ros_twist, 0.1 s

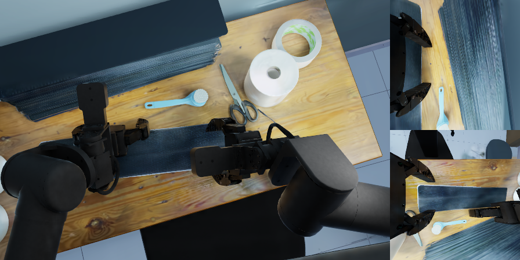R 253 -11 28, 23 35 -91, 97 -17 18, 86. L 377 185 -2, 42 -9 -90, -19 -98 0, 105. Camera 178 52 875, 15 -4 -99, -28 -96 0

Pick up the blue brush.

right_twist: {linear: {x: 0.118, y: 0.080, z: 0.038}, angular: {x: 0.02, y: 0.15, z: -0.02}}
right_gripper: {position: 0.075}
left_twist: {linear: {x: 0.000, y: 0.021, z: 0.083}, angular: {x: 0.00, y: 0.00, z: 0.00}}
left_gripper: {position: 0.105}
